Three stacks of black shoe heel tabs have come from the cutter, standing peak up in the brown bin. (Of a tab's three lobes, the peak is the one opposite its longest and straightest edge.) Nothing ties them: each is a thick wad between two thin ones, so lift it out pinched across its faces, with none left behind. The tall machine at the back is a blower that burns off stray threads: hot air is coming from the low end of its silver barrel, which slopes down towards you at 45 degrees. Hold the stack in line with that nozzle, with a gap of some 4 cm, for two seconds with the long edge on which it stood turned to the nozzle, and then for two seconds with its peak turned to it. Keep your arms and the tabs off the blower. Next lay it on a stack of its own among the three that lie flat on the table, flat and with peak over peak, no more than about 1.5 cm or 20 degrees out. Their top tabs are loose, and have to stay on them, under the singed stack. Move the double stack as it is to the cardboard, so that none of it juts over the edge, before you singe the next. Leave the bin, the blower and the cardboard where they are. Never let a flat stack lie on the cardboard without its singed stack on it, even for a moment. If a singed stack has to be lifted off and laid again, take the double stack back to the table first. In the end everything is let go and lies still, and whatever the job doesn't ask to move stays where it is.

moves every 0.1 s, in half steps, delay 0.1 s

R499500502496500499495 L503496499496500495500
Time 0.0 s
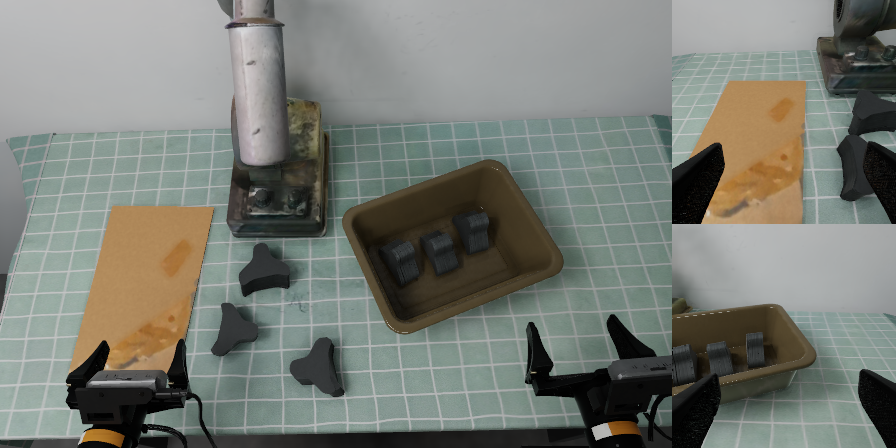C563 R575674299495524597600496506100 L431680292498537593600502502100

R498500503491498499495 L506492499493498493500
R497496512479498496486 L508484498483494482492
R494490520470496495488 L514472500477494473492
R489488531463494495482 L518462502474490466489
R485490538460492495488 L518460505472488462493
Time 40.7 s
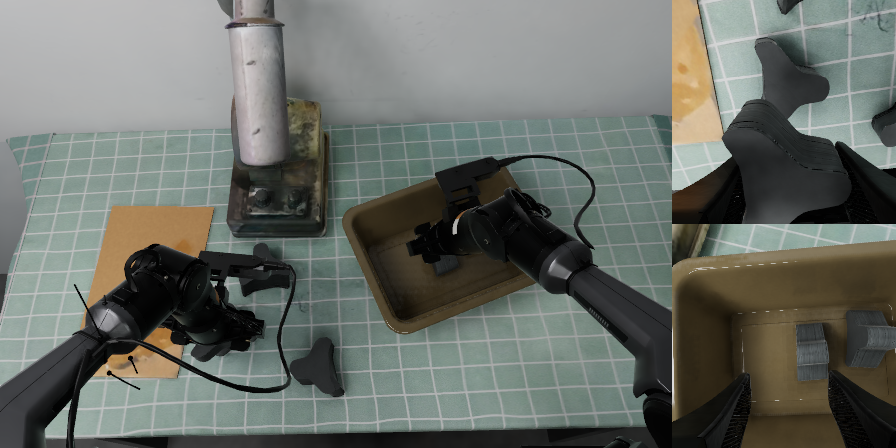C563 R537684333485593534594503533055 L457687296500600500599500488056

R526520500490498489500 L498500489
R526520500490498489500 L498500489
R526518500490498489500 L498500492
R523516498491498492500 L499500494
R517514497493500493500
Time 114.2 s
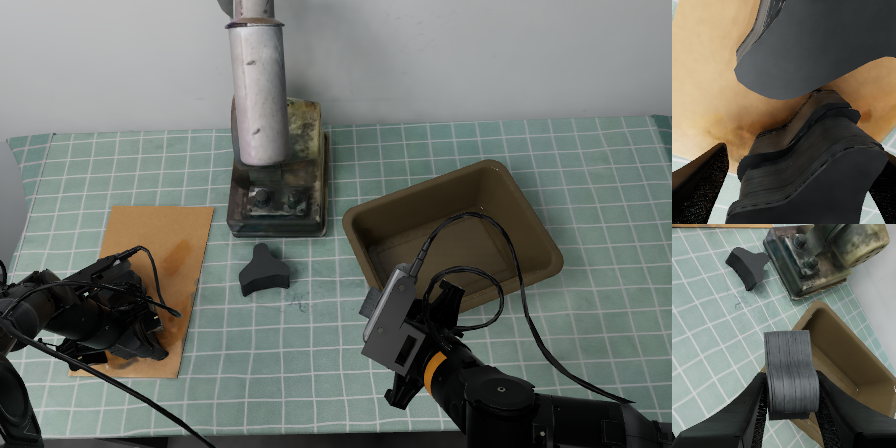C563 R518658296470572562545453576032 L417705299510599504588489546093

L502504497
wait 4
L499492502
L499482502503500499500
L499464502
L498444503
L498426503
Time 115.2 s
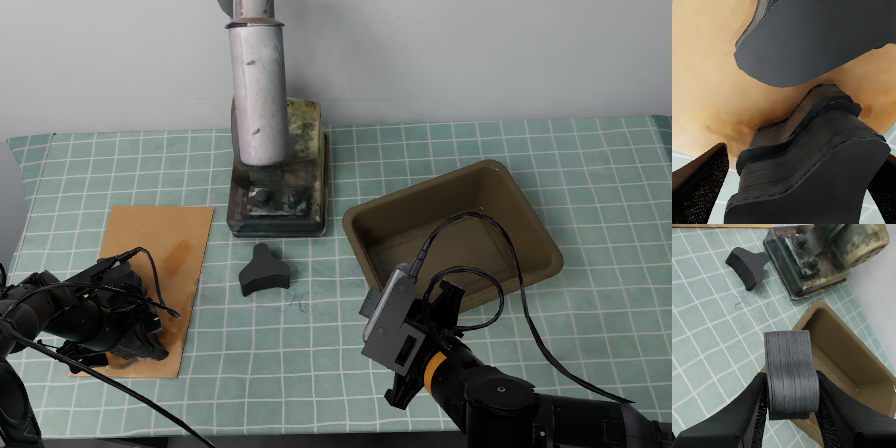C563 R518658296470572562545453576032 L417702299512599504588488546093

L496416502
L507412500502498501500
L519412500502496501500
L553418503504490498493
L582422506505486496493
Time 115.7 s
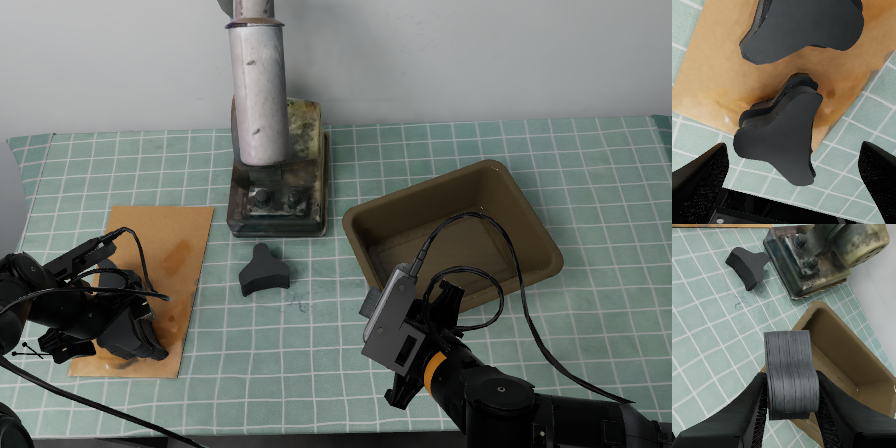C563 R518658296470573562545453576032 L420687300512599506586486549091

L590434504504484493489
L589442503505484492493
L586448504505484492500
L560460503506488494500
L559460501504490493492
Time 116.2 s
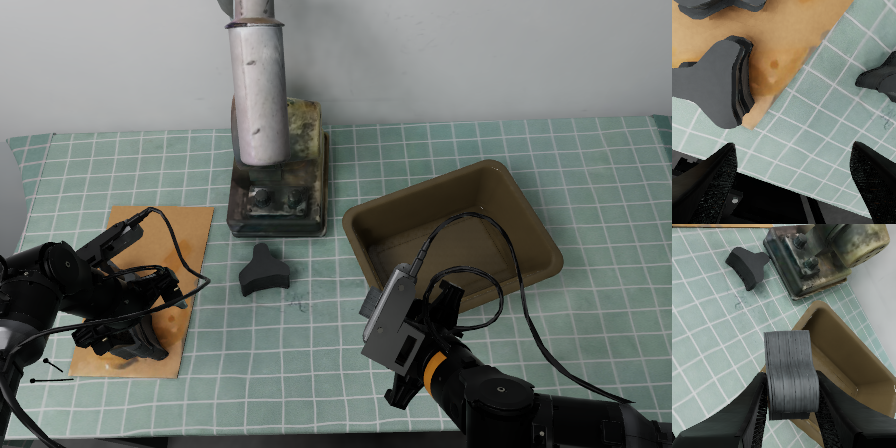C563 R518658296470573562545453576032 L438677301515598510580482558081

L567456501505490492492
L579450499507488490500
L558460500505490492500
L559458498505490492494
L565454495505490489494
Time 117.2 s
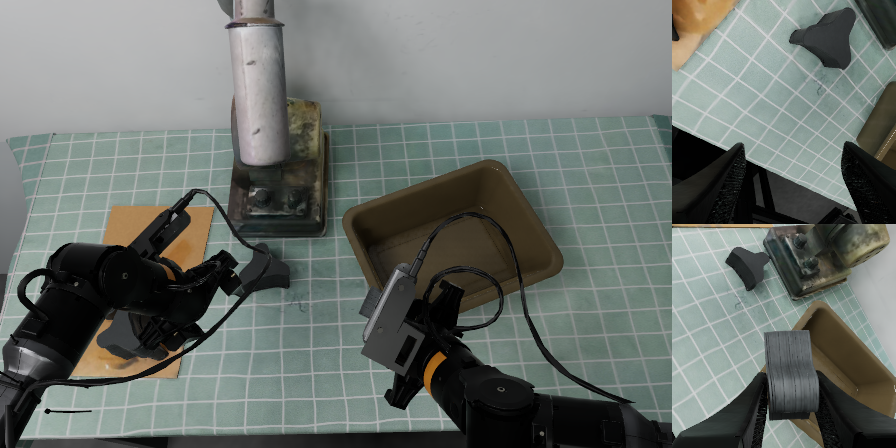C563 R518658296470573562545453576032 L463665300524596515569472567068

L554456495504492491500
L555456493504492491500
L562452493503490488500
L572446492504488486500
L553460496504492491500
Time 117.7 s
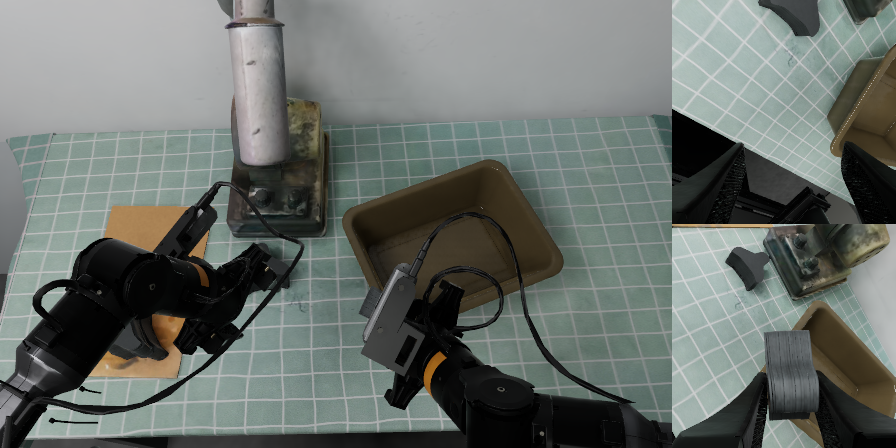C563 R518658296470573562545453576032 L477656298531593517562466571068

L554460497504492491500
L560458496502492489500
L573450495502490487500
L553460499502490489500
L556462498505490489500
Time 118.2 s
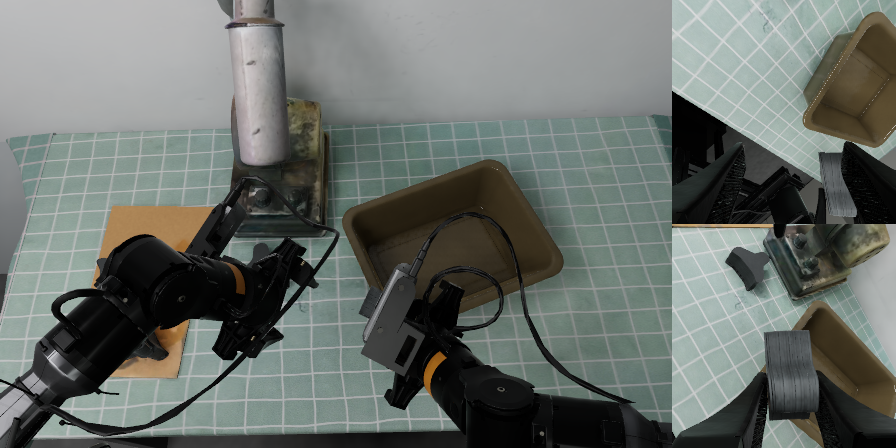C563 R518658296470573562545453576032 L489649296537591518554463575068

L557464497505492489500
L559462498505492489500
L548466500504492491500
L541480503503494492500
L534490506504496493500
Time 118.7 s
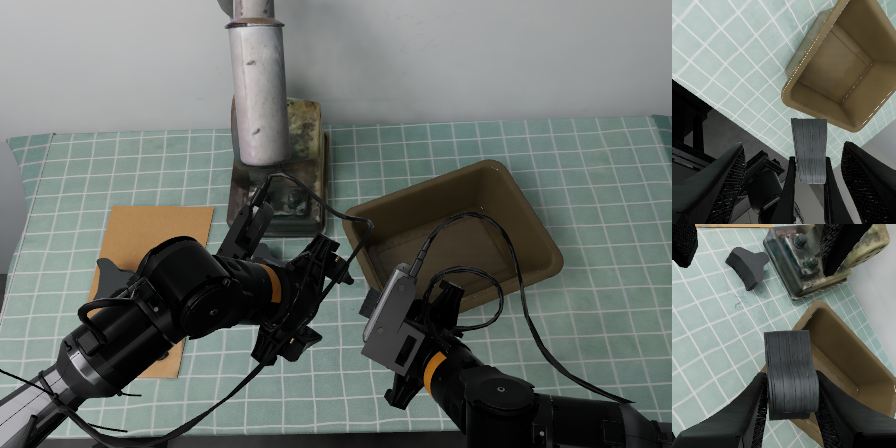C563 R518658296470573562545453576032 L499645295541589520548460578068

L532496506504498493500
L529496507506498494500
L524496506505498496500
L517498507
L513502509
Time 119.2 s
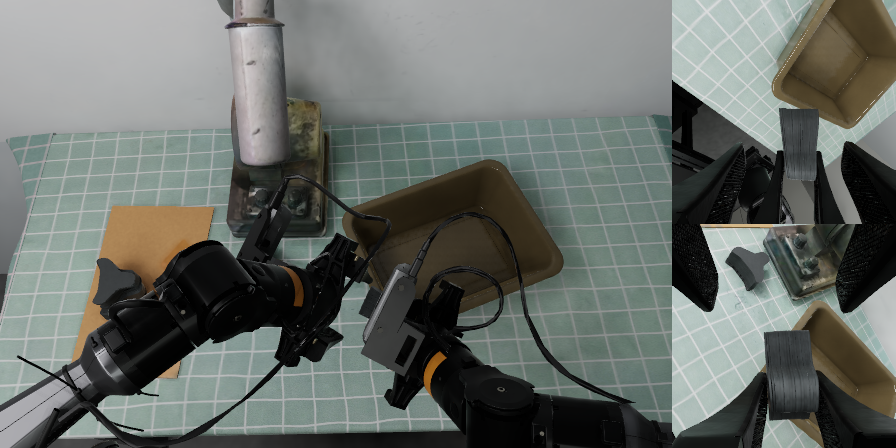C563 R518658296470573562545453576032 L504646296543588521546459579068

L513504509
L510502507
L505500503
hold
hold
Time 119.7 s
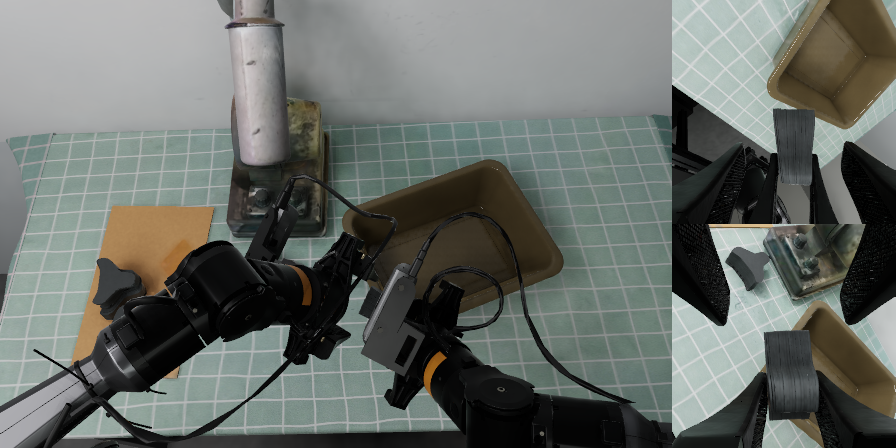C563 R518658296470573562545453576032 L506647296543587522545458579068

hold
hold
hold
hold
hold
hold
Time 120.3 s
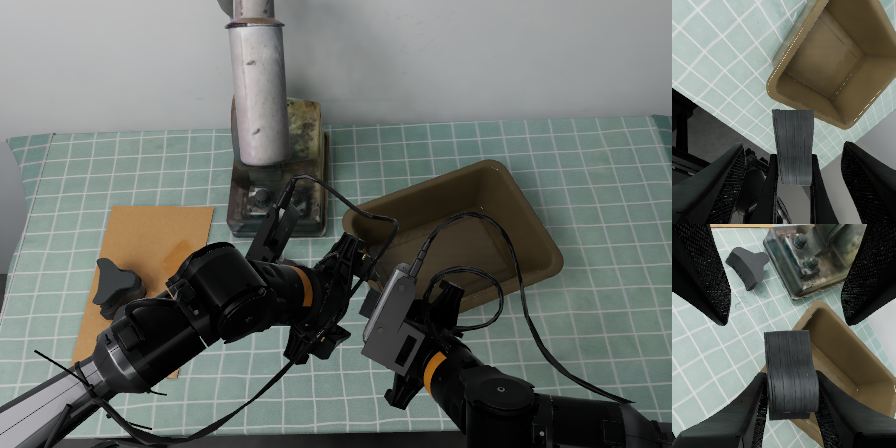C563 R518658296470573562545453576032 L506647297543587523546457578068

L505506503
L511514505
L522534510500500500495
L529550514500500500495
L529554514
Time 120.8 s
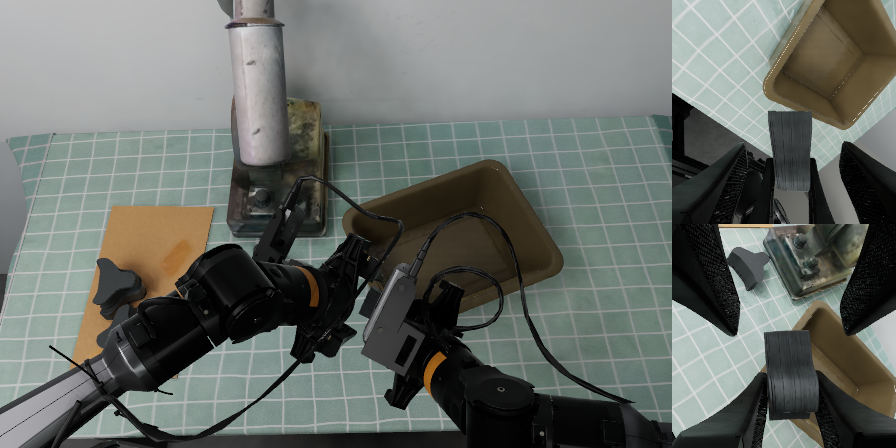C563 R518658296470573562545453576032 L509651298544587523545457578064

L527550513
L519534510
L512522508
L505510503
L502506501
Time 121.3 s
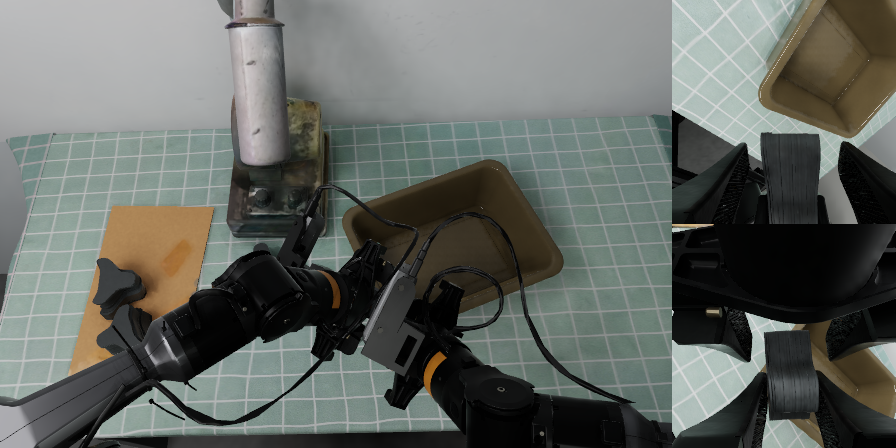C563 R518658296470573562545453576032 L512658300544587523545456578064

L500504500499500502464
L500504500499500502464
L500504500499500502479
L500502500500500500494
L500502500500500500495
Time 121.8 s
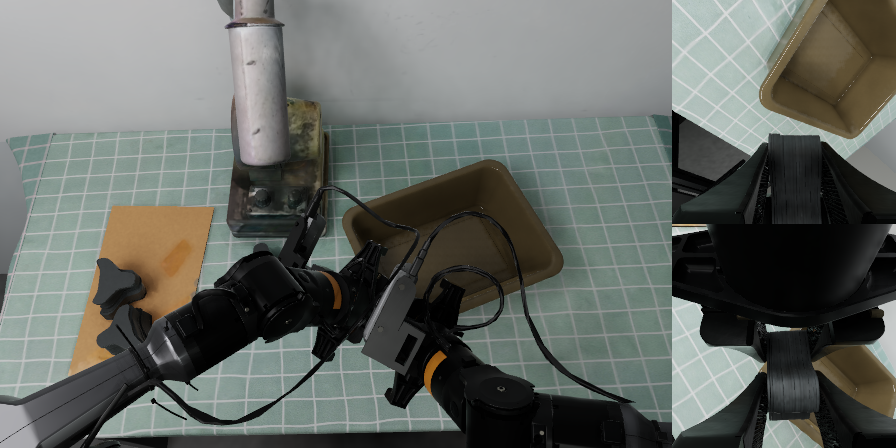C563 R518658296471572562545453576031 L512658300543587523546457578033

hold
hold
R498500499499500502527 L500500500500500500506
R498502499499500502527
R500500500500500500516
R501502498
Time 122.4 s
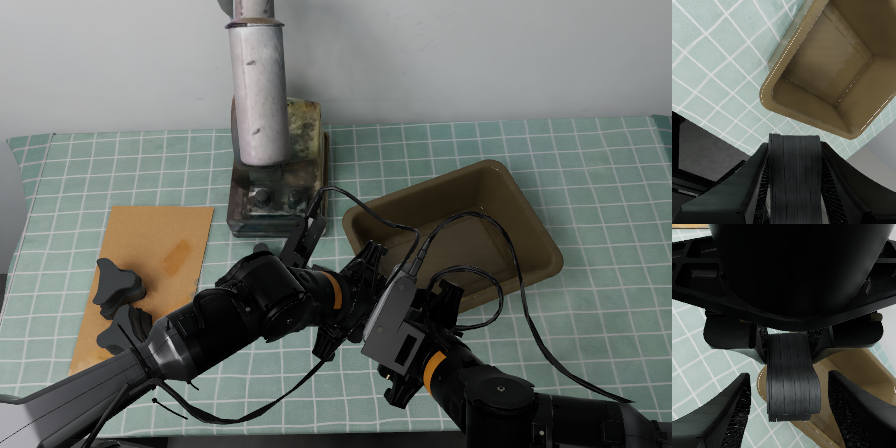C563 R518658296470572562545453576057 L512659300543587523546457578033

hold
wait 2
R501496496507494504500 L501496496498504489500
R499492490512488510500 L502492489494506480500
R497484486518482517500 L503486485494510470500
R494474487522478521500 L504474483494510462500
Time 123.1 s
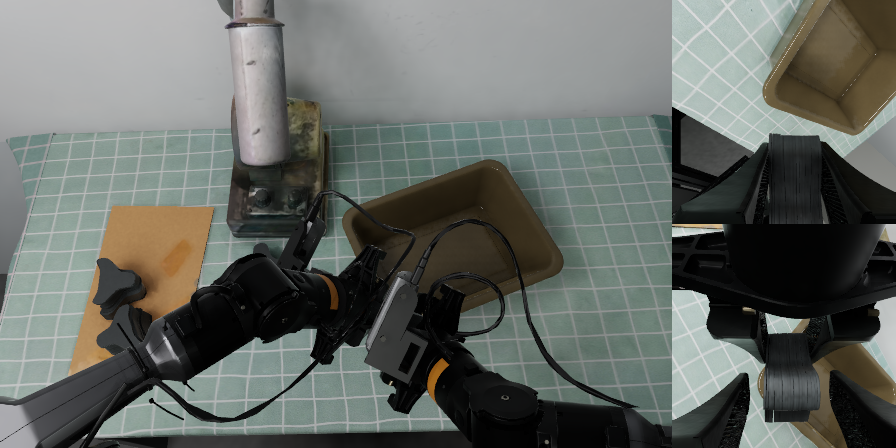C563 R518658294465569564541450576057 L512660298550585519545456578033

R492470483522472524500 L505470482494510458500
R492468480524470525500 L507468478493510452500
R494466477521466526500 L507466478492512450500
R495464475521464526500 L507464478492512450500
R495466475519466526500 L509462479496512452500
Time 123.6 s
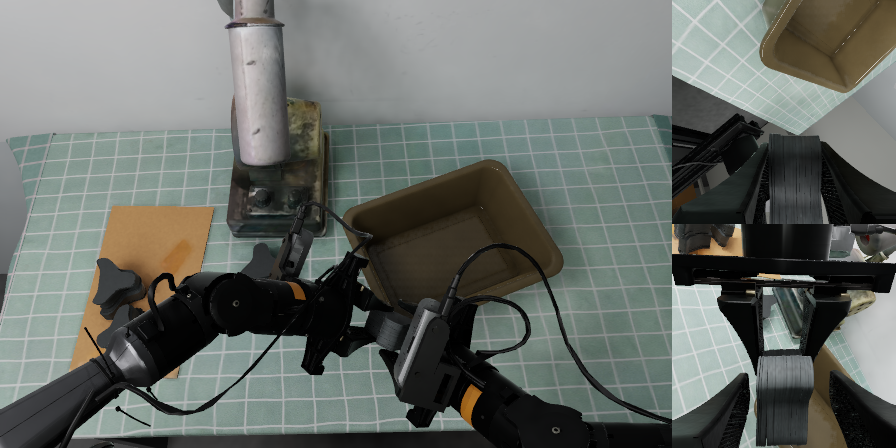C563 R517654291442552563533445577057 L513656294574567509536450579033

R494468477515466524500 L508462477494512455500
R496470481512470522500 L506464476494512458500
R498470482511472519500 L506464476495512461500
R499478487510482514500 L505468482497508472500
R500484493507490507500 L505474489499506483500
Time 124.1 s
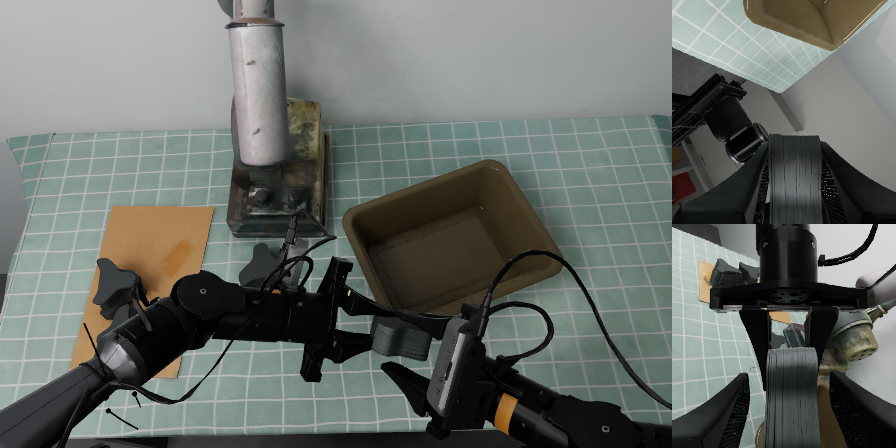C563 R516650287424538552525443578057 L514653291588547503527445579033

R501490498 L502480494499504490500
R503490502 L501484496500504493500
R503492502 L501484496500502493500
R502492501 L502484494499502494500
R502494501 L501488496
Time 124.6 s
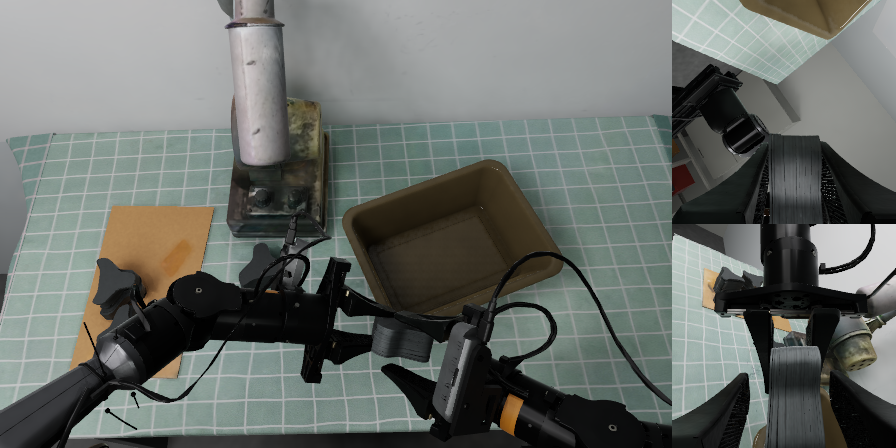C563 R516649287423537552524442578057 L514651291589545502526444579033

L499490497
L499492497
L500494500
hold
hold
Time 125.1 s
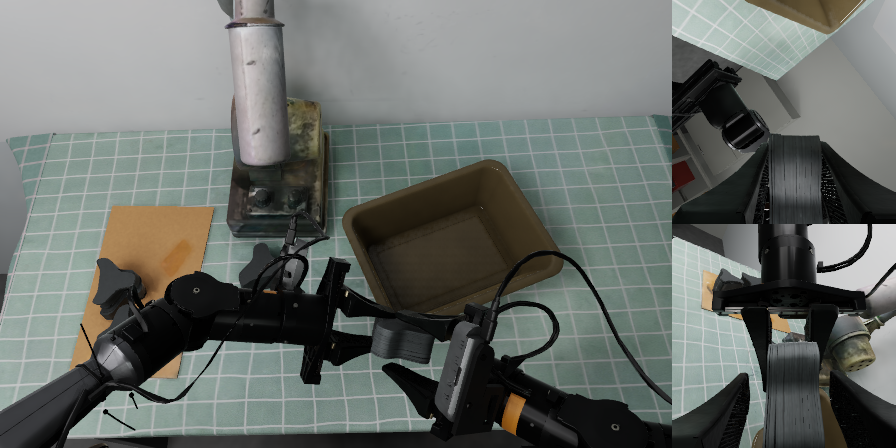C563 R516649287422536552525442578057 L514651290590544501526444579033

hold
R501498503500500500492
R501496503499500502492
R501496503500500500474
R499496502500500500477
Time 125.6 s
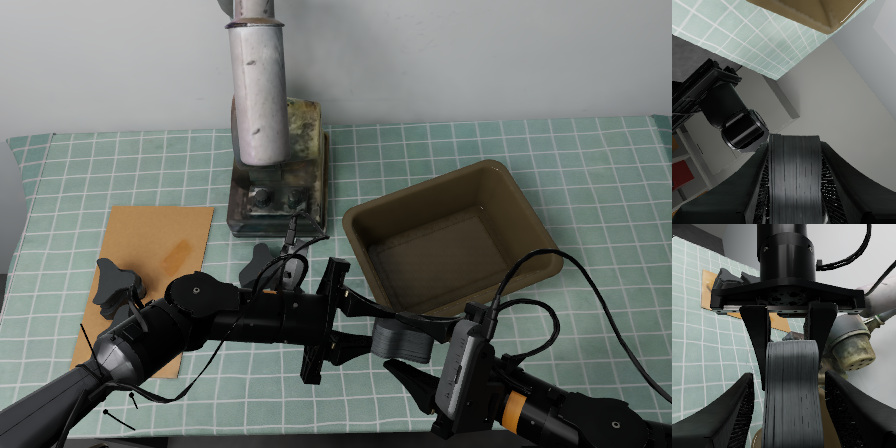C563 R516649287422536552525442578040 L514651290590544501526445579033

R499496502500500500488
R499496502500500500495
R500496500
R500496500
R498496499500500500506 L500500500503500499524
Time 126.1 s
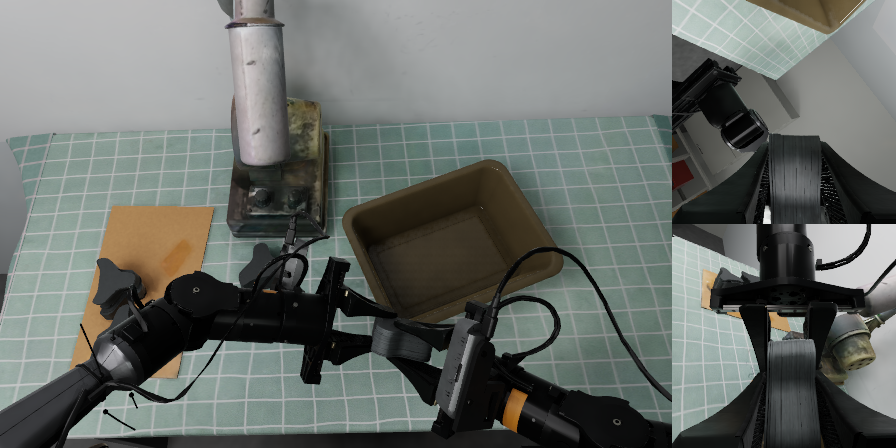C563 R516649288423537552525442578032 L514650290590544501526445579032

R500498500 L500500500503500499524
R500498500 L500502500502500501513
hold
hold
hold
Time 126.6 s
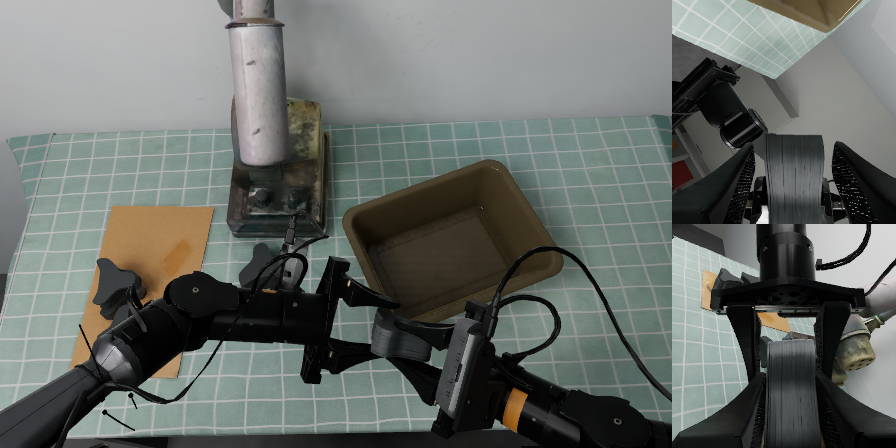C563 R516648288423537552525442578032 L514650290590543502525444579055

L488498500
L477492499
L450484496501500503505
L431482488498500506505
L438488485498500506500
R489502510503498499500 L434502483497494515513
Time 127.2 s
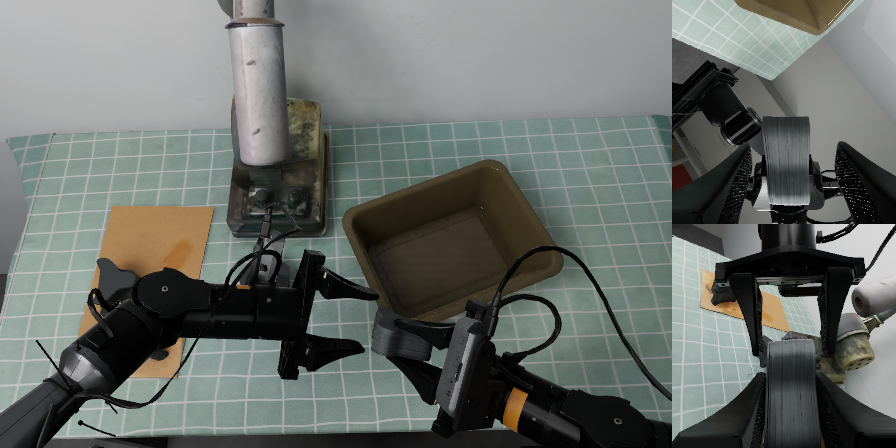C563 R516648288423537552525442578032 L505645290590544504524442578059

R481502518507496497500 L424510484500490522513
R480498516506494499500 L434512488498488521506
R462504528511488495500 L437520497498486525515
R449506545515484491500 L436526506497484527514
R445508548515484491500 L440526511497484527507
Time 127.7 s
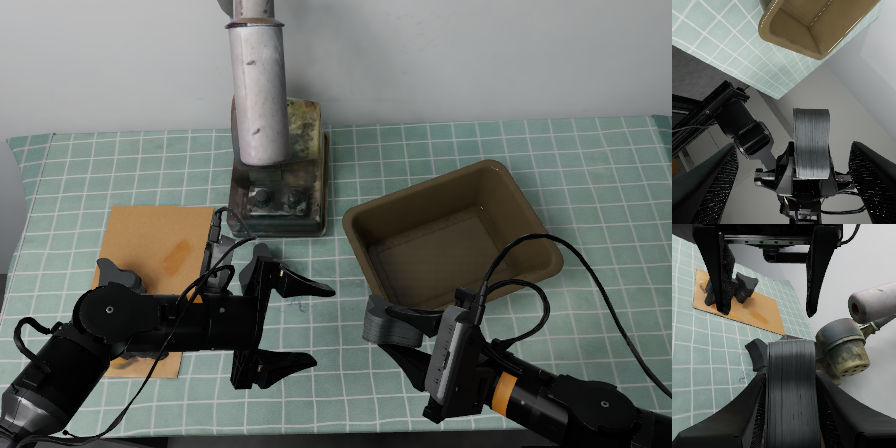C563 R512648294422536552521437575032 L492646290582556513525444579085

R441508550515480491500 L442522519498484525508
R440510554517478492500 L443520525498482525508
R437510559517476492500 L441520528499482528500
R456506538513482494500 L459514519500488519500
R459508537512482496500 L458514520498488518500
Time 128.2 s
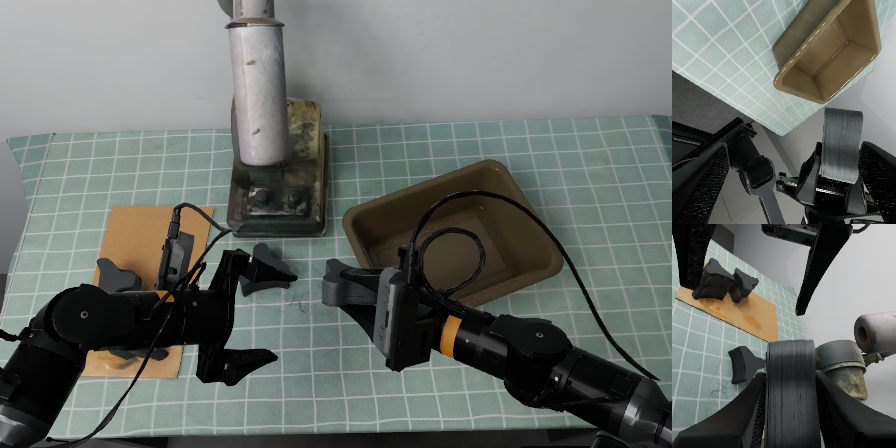C563 R500650306419536545507429570032 L481649294569569522526448582093

R455512547515480495500 L450516525496484521500
R446514560518478495500 L441518531496482524500
R462512540514482497500 L457516522497486519500
R462512540513482499500 L455516521497486519500
R457516548514480500500 L449518524495486523500
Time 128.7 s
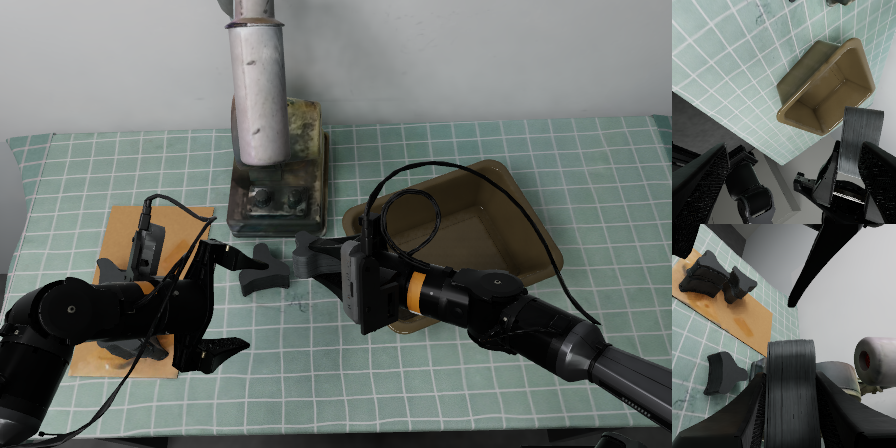C563 R492652316415535539497422563032 L473651298558577528525451584093

R450518558517478499500 L438520529494482524500
R464514541513484499500 L454518520495488518500
R470512535512484500500 L457518518493488517500
R471512533510486499500 L461518515493488517500
R473514535511486502500 L461516515495488516500
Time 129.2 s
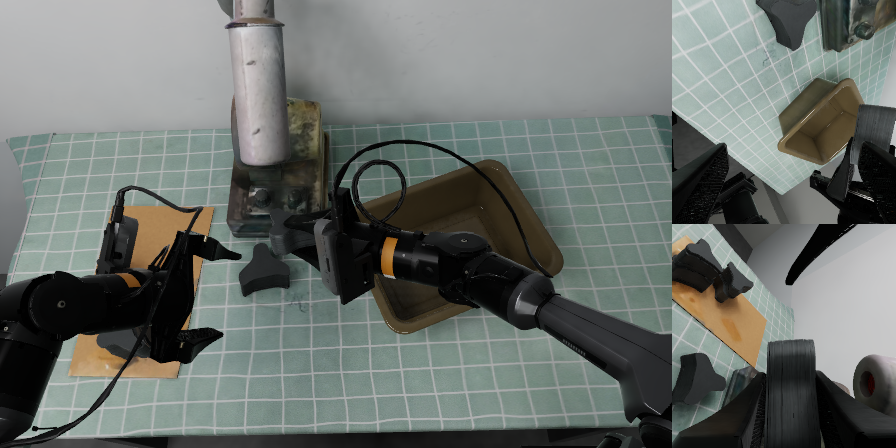C563 R483655326411532533490416554032 L464652302545583532524454586093

R477514528509488501500 L462516514495490516500
R480512523506490502500 L468514512494492513500
R485508516503492502500 L475512510493494510500
R488506514503492502500 L480512508495494508500
R490506512503492502500 L481512507496494507500
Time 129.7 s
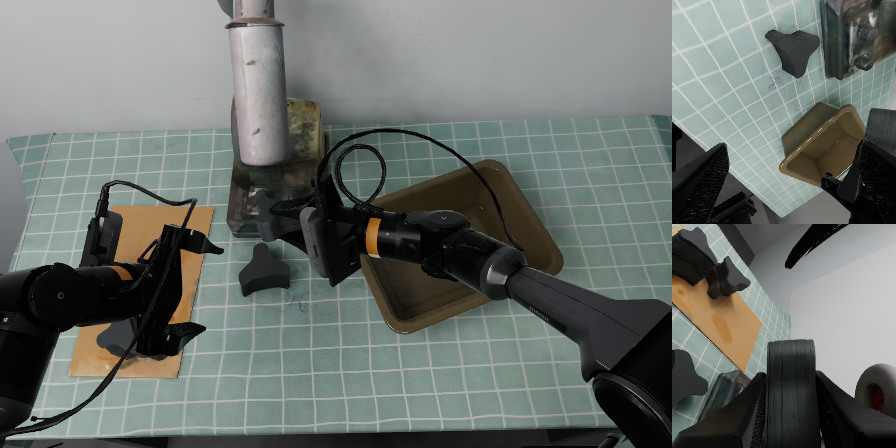C563 R479657332409530530487414549032 L459654304537587533523457587093

R490506512503494502500 L481512507496494507500
R492508512503494502500 L481512507496494507500
R492508512503494502500 L481510507496494507500
R496504507544482488500 L487510506497496505500
R498502503586470475500 L489510505495496504500
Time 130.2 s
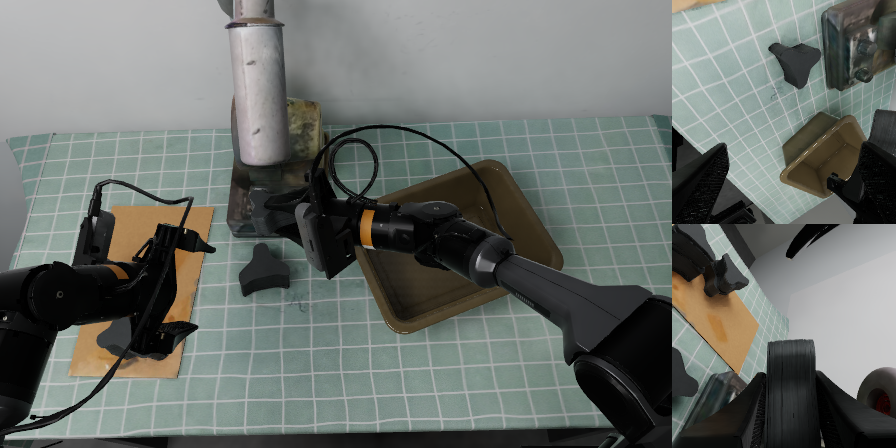C563 R477658335408529528484411542032 L456654305533588534522458588093

R498502499617460464500 L492510504
R499504497626458461500 L495508504
R501504498629458460500 L495508504
R503504499629458460500 L496510502
R503504499587470473500 L496508502
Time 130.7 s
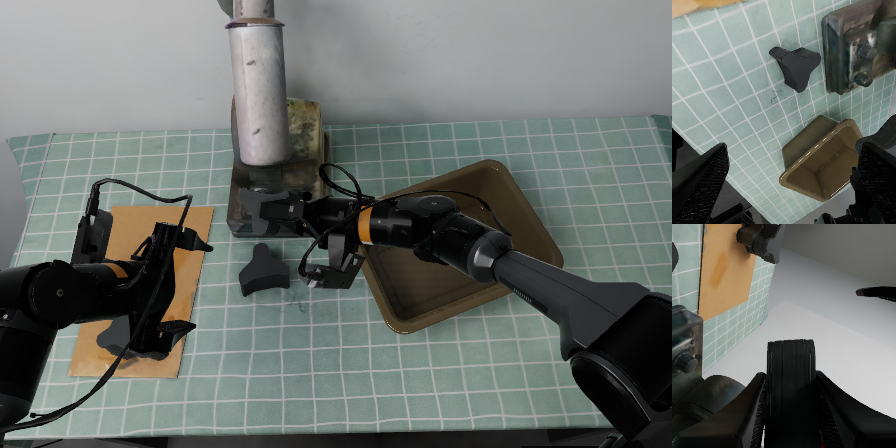C563 R476656335408530526461421452032 L456655305532589533522459589093

R503504499544484488500 L497504501
R503502499512494496500
hold
hold
hold
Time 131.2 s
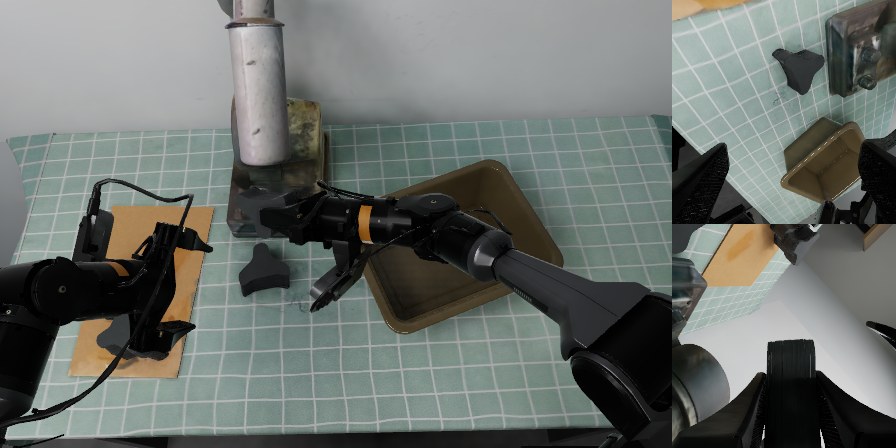C563 R476656335408531525460435435032 L455655305531589532522460589093

hold
hold
hold
hold
hold
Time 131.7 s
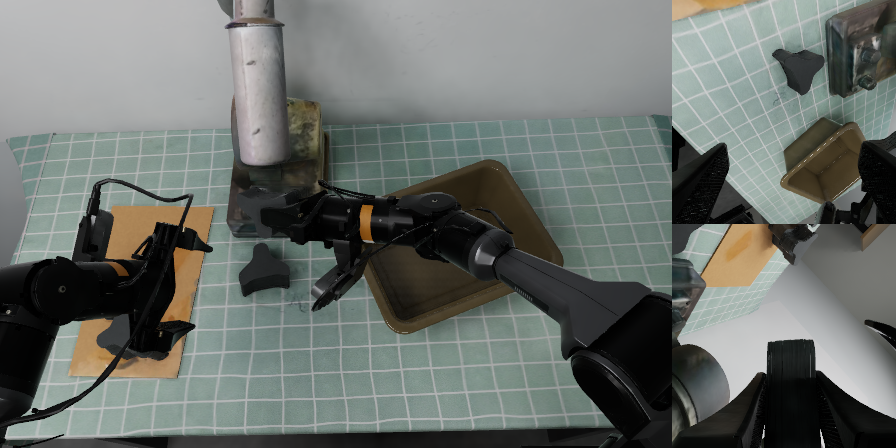C563 R476656335408531525461435435032 L455655305531589532522460589093

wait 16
R500502500458514513500
R500502500417526524500
R500502500386536535500
R500500500375540538500
R500500500371540540500
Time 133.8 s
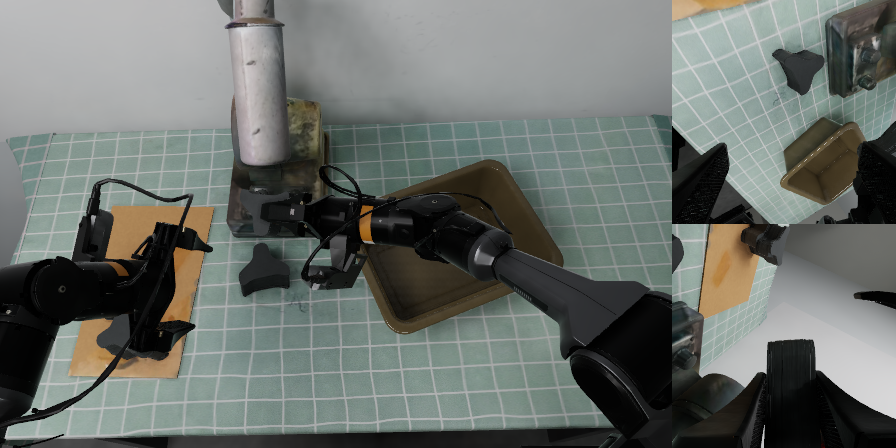C563 R477657335408530525465408484032 L455655305531589532522460589093

R500500500371540540500
R500500500371540540500
R498500499371540540500
R499500497371540540500
R498500496371540540500
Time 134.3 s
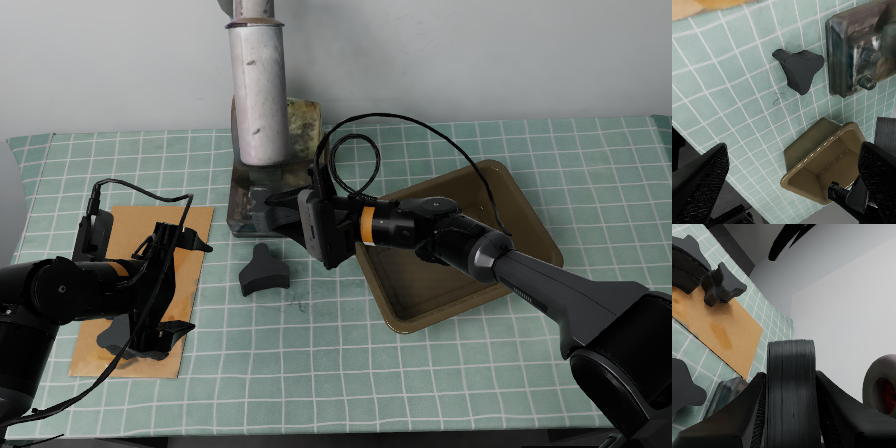C563 R477659334408529527498429570032 L455655305531589532522460589093

R498500496372540538500
R499498497372542538500
R498498496372542538500
R498496496374540539500
R496492495375540538500
